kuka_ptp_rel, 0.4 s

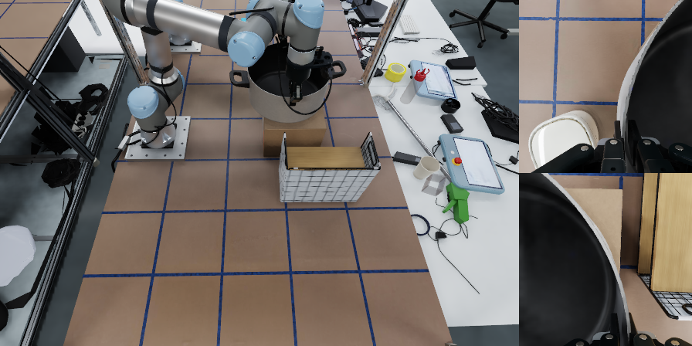R joints 66 -82 84 -92 -90 -26, 559 -472 325, -1 1 -100, 3 -100 -1, 9. L joints -129 -124 -52 -84 99 -40, 553 -178 325, 23 1 -97, 3 -100 0, 9. Camera 425 -1147 985, 2 51 -86, 100 -2 1

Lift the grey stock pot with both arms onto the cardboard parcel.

R: PTP_REL {A1 -0.39, A2 1.55, A3 -1.26, A4 -0.28, A5 0.00, A6 -0.39}
R: GRIP(0.0)
L: PTP_REL {A1 -0.08, A2 -2.34, A3 3.25, A4 -0.92, A5 0.01, A6 -0.08}
L: GRIP(0.0)
